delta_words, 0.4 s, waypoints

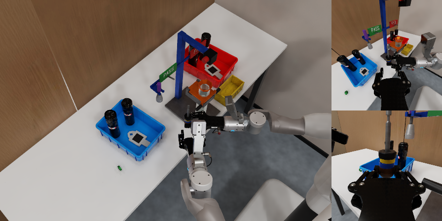R 86 1034 622, -100 2 4, 4 0 100, 30. L 89 976 541, -6 41 91, 100 0 6, 47. Camera 1183, 0 84 55, 100 0 0

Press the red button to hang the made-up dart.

R right 14 up 89 away 10 tipleft 1 close 30 L right 8 up 48 near 15 tipaway 11 cw 3 open 1
